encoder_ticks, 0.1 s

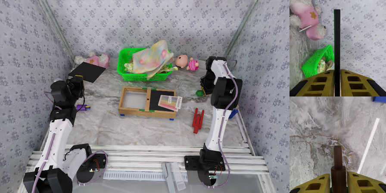R joints -8 134 115 -77 5 67, 423 -379 44, -10 -9 -99, -97 -23 12, 17. L joints 7 48 38 -2 9 -80, 334 332 272, 98 0 -22, 22 -14 97, 6. Camera -171 -8 869, 56 2 -83, 3 -100 -1
1956,3568,3354,1175,2103,2813,17,2133,2599,2478,2028,2156,1138,6

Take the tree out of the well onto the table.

1959,3560,3318,1287,2092,2807,0,2133,2599,2478,2028,2156,1138,0
